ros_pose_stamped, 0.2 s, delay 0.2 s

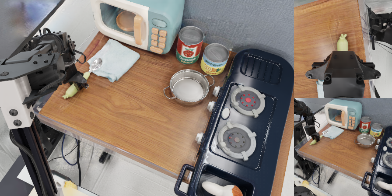R 292 209 20, -1 0 -100, 18 98 0, 22. Camera 17 -136 615, 46 23 -86, 45 -89 0
pose: {position: {x: 0.2916, y: 0.2095, z: 0.0197}, orientation: {x: -0.092, y: -0.996, z: 0.001, w: 0.003}}
gripper: {position: 0.0223}

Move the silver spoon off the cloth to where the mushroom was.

pose: {position: {x: 0.2910, y: 0.2112, z: 0.0471}, orientation: {x: -0.092, y: -0.996, z: 0.000, w: 0.001}}
gripper: {position: 0.0000}
